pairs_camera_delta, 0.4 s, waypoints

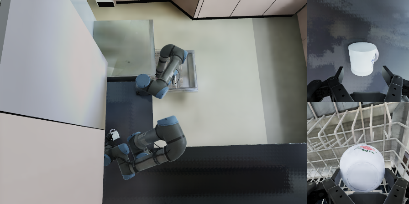R 94 -295 2239, -44 11 89, -13 97 -18, 87. L -321 299 1455, -3 -25 97, -34 -91 -25, 78. Camera 2418, 0 -20 -98

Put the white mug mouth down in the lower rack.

R: position x=+0 y=+4 z=+21 rotation rx=-0.1 ry=-0.1 rz=+0.0 grip=-39 | L: position x=-1 y=-6 z=+16 rotation rx=+0.0 ry=+0.0 rz=-0.1
